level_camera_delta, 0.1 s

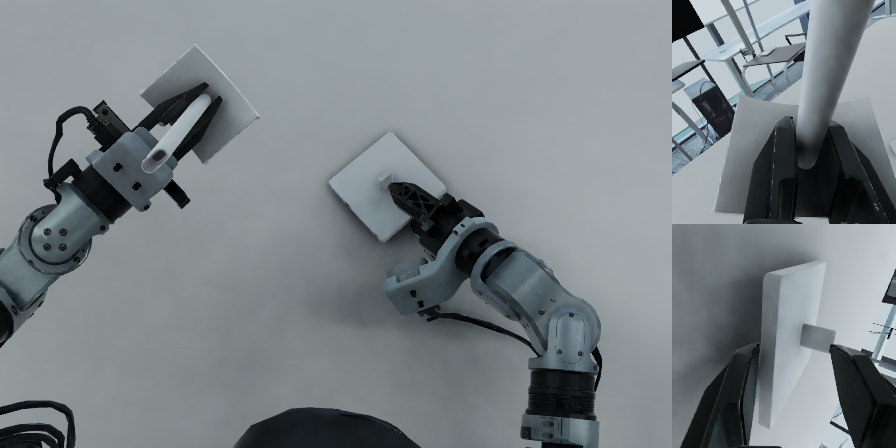R 72 921 222, -56 58 59, -40 -81 42, 39. L -112 752 271, 70 6 72, 65 37 -66, 11. Camera 953, 0 98 21, 100 0 0

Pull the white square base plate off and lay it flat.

R507500495496501496501 L497511501494500498489
